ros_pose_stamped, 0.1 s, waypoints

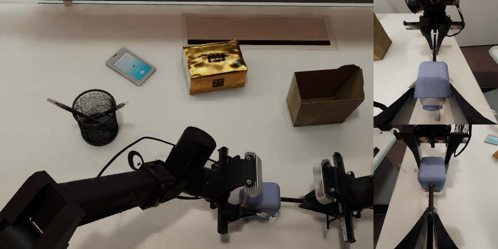R 338 -242 48, -1 79 -62, 100 1 -1, 6. L 338 -141 54, -1 -88 -48, -100 0 1, 57. Camera 27 4 866, 50 0 -87, 5 -100 3
right_pose: {position: {x: 0.3375, y: -0.2423, z: 0.0479}, orientation: {x: -0.636, y: -0.635, z: -0.304, w: 0.316}}
right_gripper: {position: 0.0061}
left_pose: {position: {x: 0.3384, y: -0.1408, z: 0.0539}, orientation: {x: 0.610, y: -0.607, z: 0.357, w: 0.364}}
left_gripper: {position: 0.0566}

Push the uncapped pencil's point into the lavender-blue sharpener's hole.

right_pose: {position: {x: 0.3380, y: -0.2334, z: 0.0457}, orientation: {x: -0.635, y: -0.634, z: -0.306, w: 0.318}}
right_gripper: {position: 0.0000}
left_pose: {position: {x: 0.3375, y: -0.1403, z: 0.0520}, orientation: {x: 0.611, y: -0.605, z: 0.353, w: 0.368}}
left_gripper: {position: 0.0446}
